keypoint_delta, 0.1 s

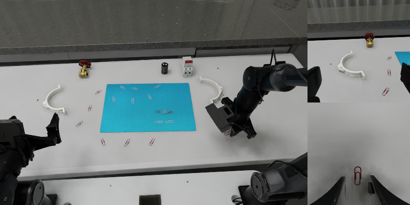R 246 572 368, 0 100 1, -35 -1 94, 26. L -313 446 316, -8 19 98, 100 4 7, 100. Camera 596, 0 76 64, 100 0 0

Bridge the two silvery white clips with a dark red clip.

R501501500501501495498501503 L500500500
